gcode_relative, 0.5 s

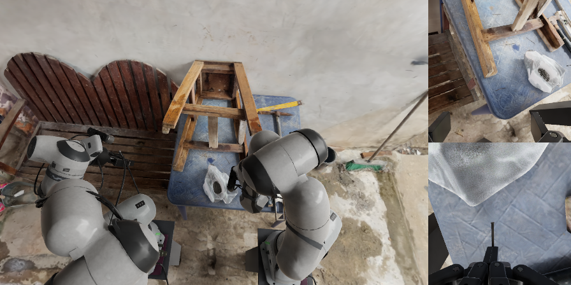R 267 -176 59, -1 -17 -99, 98 -18 2, 1. L 274 380 360, 28 -49 -83, -42 -83 35, 88. Camera -90 3 1292, 45 2 -89, 8 -100 2

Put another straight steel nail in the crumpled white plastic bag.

T1 G91 G1 X6.3 Y40.5 Z25.9 A1.0 B-1.4 C-16.1 S0.2
